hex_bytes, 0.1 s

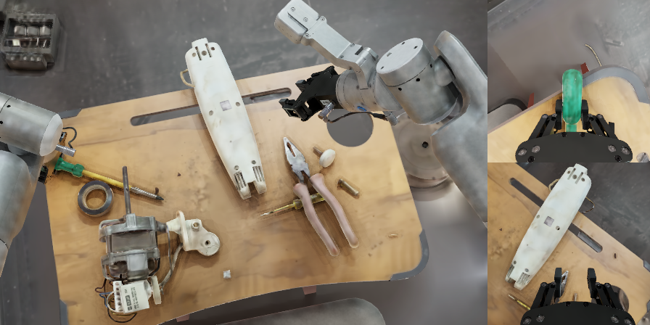R 80 846 362, -46 83 31, 64 7 76, 33. L -317 975 296, -15 98 11, 32 -5 94, 22. Camera 991, 0 96 29, 100 0 0

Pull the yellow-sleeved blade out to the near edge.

8337578188827A17868B580080C7D48038007DDFFF
